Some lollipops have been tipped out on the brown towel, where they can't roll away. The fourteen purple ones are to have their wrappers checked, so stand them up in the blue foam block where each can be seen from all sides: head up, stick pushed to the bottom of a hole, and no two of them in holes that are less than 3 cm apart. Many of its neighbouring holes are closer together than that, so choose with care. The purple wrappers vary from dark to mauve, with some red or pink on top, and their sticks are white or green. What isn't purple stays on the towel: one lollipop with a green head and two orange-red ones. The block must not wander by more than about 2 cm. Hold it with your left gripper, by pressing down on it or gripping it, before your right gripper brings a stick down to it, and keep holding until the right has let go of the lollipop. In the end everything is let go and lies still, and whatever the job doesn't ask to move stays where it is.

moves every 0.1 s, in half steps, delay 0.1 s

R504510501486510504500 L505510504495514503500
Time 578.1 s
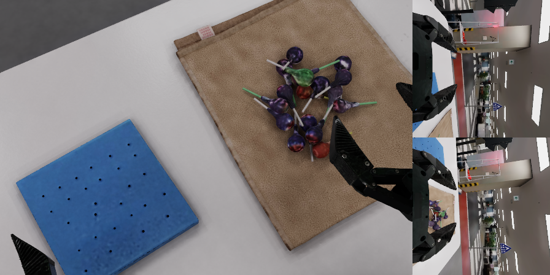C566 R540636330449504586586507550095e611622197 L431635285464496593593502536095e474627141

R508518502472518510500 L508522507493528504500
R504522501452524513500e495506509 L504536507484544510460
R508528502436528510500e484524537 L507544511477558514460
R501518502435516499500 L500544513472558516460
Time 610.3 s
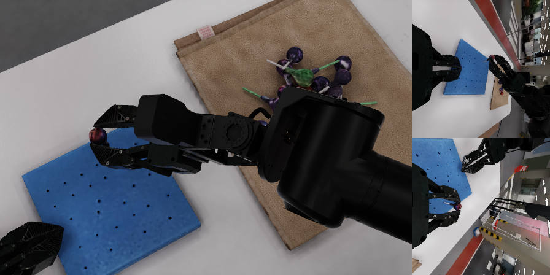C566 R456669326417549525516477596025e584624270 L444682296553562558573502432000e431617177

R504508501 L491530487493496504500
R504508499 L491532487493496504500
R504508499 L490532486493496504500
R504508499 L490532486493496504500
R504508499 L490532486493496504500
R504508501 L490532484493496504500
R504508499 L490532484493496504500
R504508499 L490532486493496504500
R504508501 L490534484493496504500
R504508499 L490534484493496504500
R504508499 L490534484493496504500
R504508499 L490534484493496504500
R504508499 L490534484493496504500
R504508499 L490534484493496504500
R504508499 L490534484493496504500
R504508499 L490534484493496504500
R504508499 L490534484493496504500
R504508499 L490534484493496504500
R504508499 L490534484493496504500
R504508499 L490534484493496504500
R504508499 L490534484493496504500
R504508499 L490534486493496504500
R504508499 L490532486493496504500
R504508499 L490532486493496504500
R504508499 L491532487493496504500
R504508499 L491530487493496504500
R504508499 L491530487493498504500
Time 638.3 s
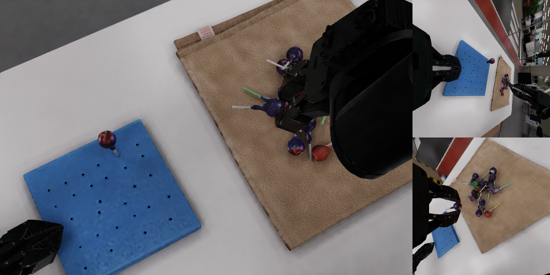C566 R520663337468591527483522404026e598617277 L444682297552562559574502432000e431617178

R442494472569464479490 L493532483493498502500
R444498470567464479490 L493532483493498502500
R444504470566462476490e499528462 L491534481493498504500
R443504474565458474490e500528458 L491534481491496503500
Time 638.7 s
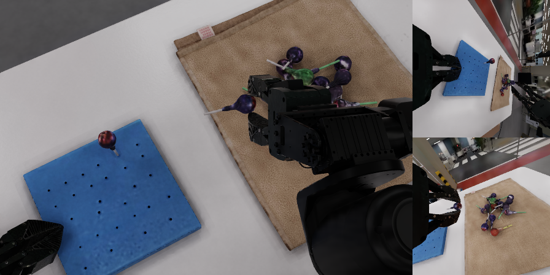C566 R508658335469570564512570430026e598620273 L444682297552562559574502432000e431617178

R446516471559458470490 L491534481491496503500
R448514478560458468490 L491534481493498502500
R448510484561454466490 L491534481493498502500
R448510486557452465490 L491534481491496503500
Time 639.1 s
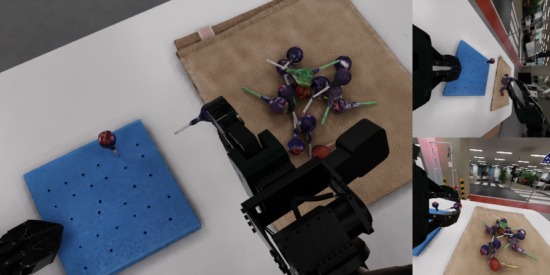C566 R496658331457543579544587477026e599621270 L444682297552562559573503432000e431617178

R449508489554450462490 L491534481491496503500
R447508490552448460490e517474526 L493534481491498503500
R447508494547446456490e516466536 L493532481493498502500
R449512495541448454490 L491532483493498502500
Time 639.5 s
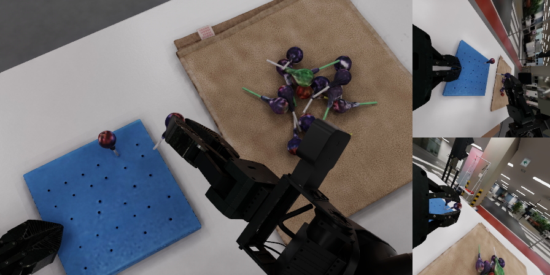C566 R483660327436530571566569530026e602615277 L444682297552562559573503432000e431617178

R446506498536446450490 L491534481491496501500
R445512496531446447490 L491534481491496503500
R453504502525456453490 L491534481491496503500
R459510504519464460490 L493532481491498503500
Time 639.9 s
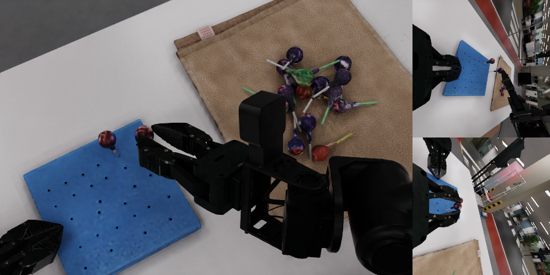C566 R472663325426542552566533568026e600605287 L444682297552562559574502432000e431617178

R473514506511478472490 L493532481493498504500
R483514507505488483490 L493532483493498504500
R493512504502496492490e490504499 L493532481493498502500
R497504503e499508496 L493532481493498502500
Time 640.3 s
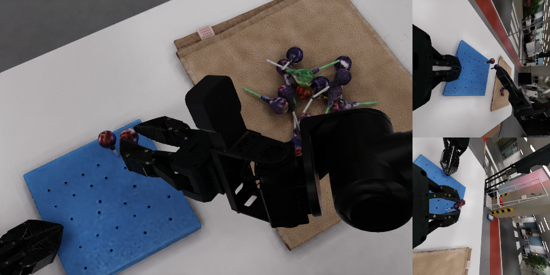C566 R468665325427550546561520576026e596599293 L444682297552562559573503432000e431617178

L491534481491496501500
L491534481491496503500
L491534481491496503500
L491534481491498501500
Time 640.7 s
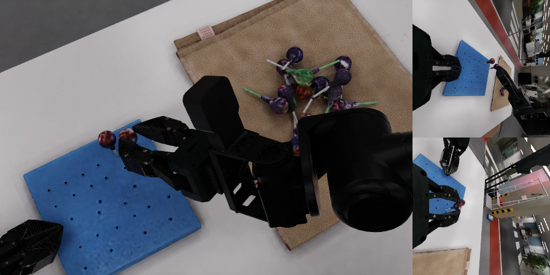C566 R468665325427550546561521576026e596600292 L444682297552562559574502432000e431617178

L491534481493498502500
L491534481493498504500
L491534481491496503500
L491534481491496503500
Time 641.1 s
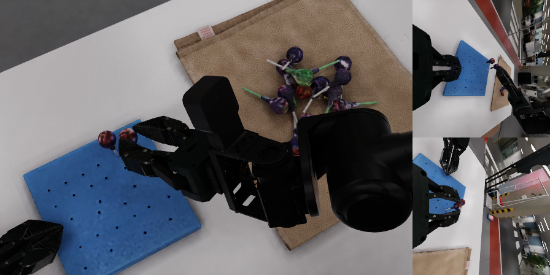C566 R468666325427550546562520576026e596600292 L444682297552562559574502432000e431617178

L491534481491496503500
L493534481493498504500
L493532481493498502500
L493532481493498502500
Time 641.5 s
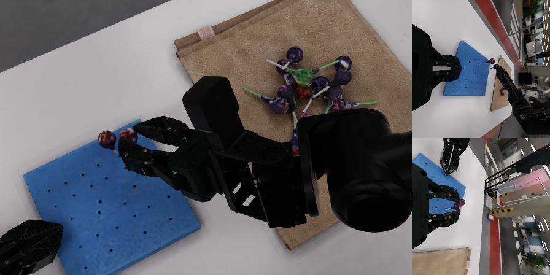C566 R468666325427550546562520576026e596600292 L444682297552562559573503432000e431617178

L491534481491496501500
L491534481491496501500
R505502504 L491534481491496501500
R508506507 L491534481491496501500
R510506507 L491534481491496501500
R507506504 L491534481491496501500
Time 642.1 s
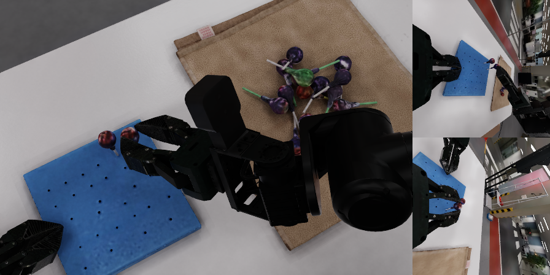C566 R469666326427550546562520576026e596600292 L444682297552562559573503432000e431617178

R501506502 L491534481491496501500
R499506502 L491536481491496503500
R498504499 L491536481491496503500
R496504499 L491534481491498501500
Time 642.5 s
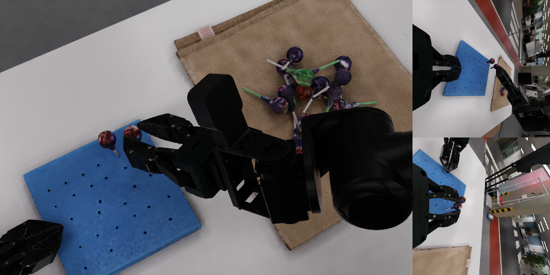C566 R469667327427550546562520576026e596600292 L444682297552562559574503432000e431617178

R496504499 L493534481491498501500
R498504499 L493532481491496503500
R498504501 L493532481491496503500
R498504499 L493532481493498502500
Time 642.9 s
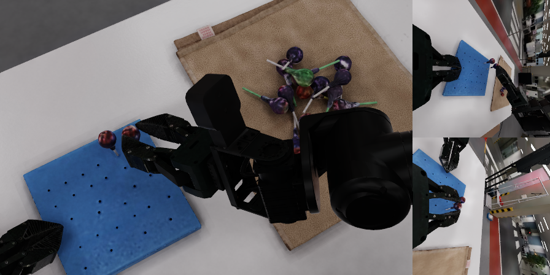C566 R469667327427550546562520576026e596601292 L444682297552562559574502433000e431617178

L493532481493498502500
L491534481493498502500
L491534481491498501500
L491534481491496503500
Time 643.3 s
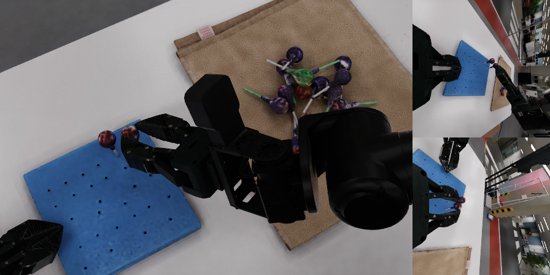C566 R469668327427550546562520576026e595601292 L444682297552562559573503432000e431617178

L491534481491496503500
L491534481491496503500
L491534481493498502500
L493534481493498502500
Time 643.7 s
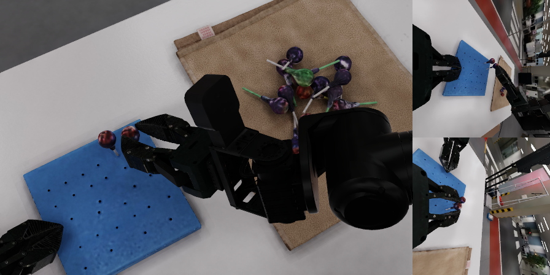C566 R469668327427550546562520576026e595601292 L444682297552562559573503432000e431617178

R502504499 L493534481491496503500
R503506497 L491534481491496503500
R507506496 L493532481491498501500
R511504493 L493532481493498502500
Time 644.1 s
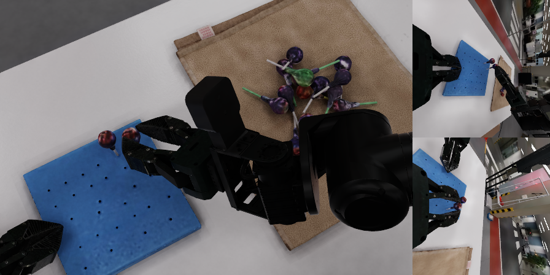C566 R469668327427550546562520576026e596601292 L444682297552562559574502432000e431617178

R511504491 L493532481493498502500
R511508491 L491534481491496503500
R512512489 L491534483491496503500
R511518491 L491534483493496502500
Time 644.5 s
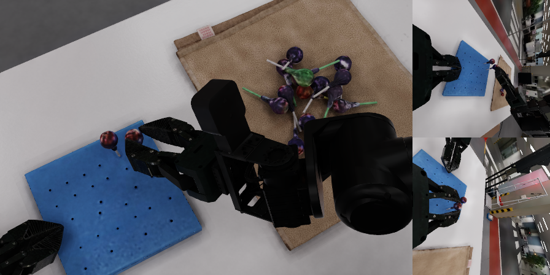C566 R470668326426549546562521576026e597601291 L444682296552562559574502432000e431617178

R509522492 L491532483493498502500
R509526492 L491532483491496503500
R509526492 L491534483491496503500
R503514497 L491532483493498504500
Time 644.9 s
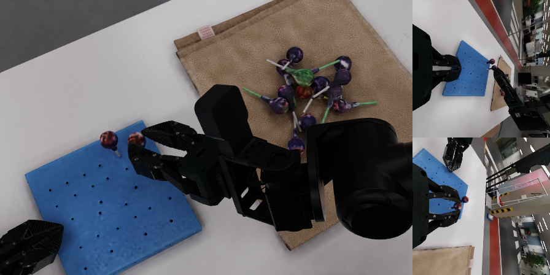C566 R471670326426549546562521576026e597602291 L444682296552562559574502432000e431617178

R498506499 L491532483493498502500
R496502501 L491532483493496502500
R495500503 L491532483491496501500
L491532483491496503500
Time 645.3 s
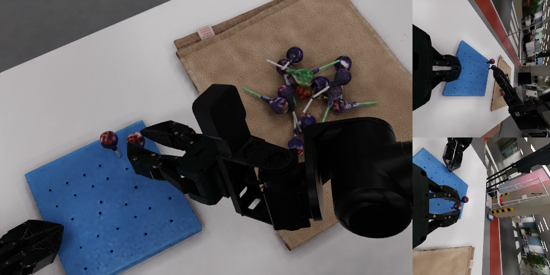C566 R470670326427550546562520576026e596602291 L444682297552562559573503432000e431617178

L491532483491496503500
L493530483493498504500
L493530483493498504500
L493530483493498504500
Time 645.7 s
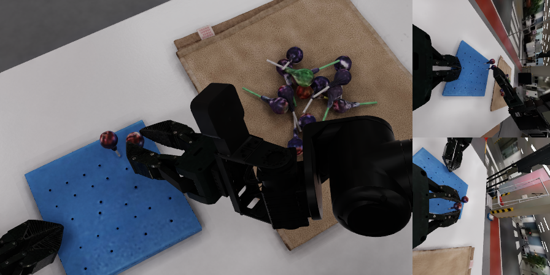C566 R470670326427550546562520576026e596602291 L444682297552562559574502432000e431617178

L493530483493498502500
L493530483493498502500
L491532483493498502500
R500500500500500500514 L491532483491496503500
R500500500500500500507 L491532483491496503500
R500500500500500500505 L491532483493498502500
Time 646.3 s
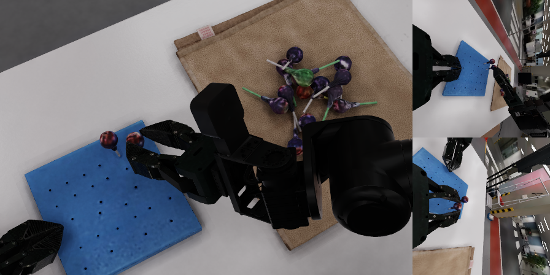C566 R470671326427550546562520576032e596602291 L444682297552562559574502432000e431617178

L493532483493498502500
L491532483491496503500
L491532483491496503500
R511490493 L493532483493498502500
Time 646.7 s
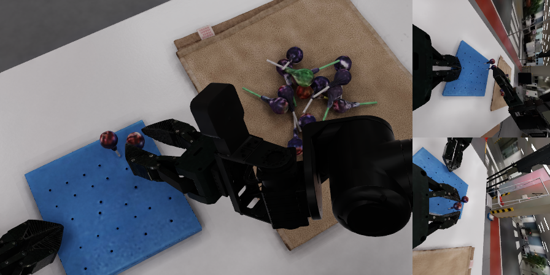C566 R470671326427550546562520576032e597601291 L444682297552562559574502432000e431617178

R523480486 L493532483493498502500
R544478493498508499500 L491532483493496504500
R557478499494514500500 L491532483491496503500
R584478513483538501500 L493532483491496503500
